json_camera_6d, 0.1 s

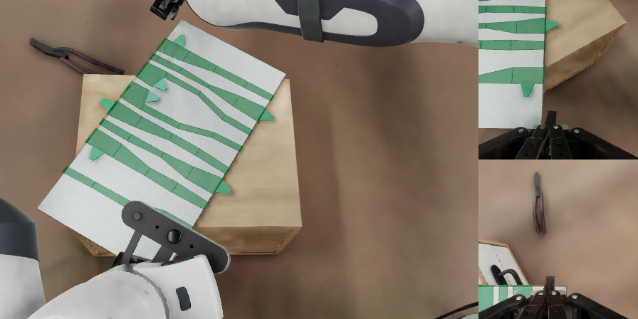R -113 -244 808, -31 23 92, 46 -81 36, 1. L -88 156 656, 9 6 99, 88 47 -11, 0. Camera 917, 10 -38 -92
{"right": {"position": [-0.113, -0.244, 0.808], "rotation": [-0.831, -0.537, -0.144, 0.462, -0.812, 0.358], "gripper": 0.001}, "left": {"position": [-0.088, 0.156, 0.656], "rotation": [0.472, -0.882, 0.014, 0.877, 0.468, -0.105], "gripper": 0.000}}

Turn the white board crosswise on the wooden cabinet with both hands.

{"right": {"position": [-0.126, -0.245, 0.836], "rotation": [-0.809, -0.563, -0.167, 0.486, -0.801, 0.349], "gripper": 0.000}, "left": {"position": [-0.091, 0.166, 0.679], "rotation": [0.480, -0.877, 0.009, 0.873, 0.477, -0.101], "gripper": 0.000}}
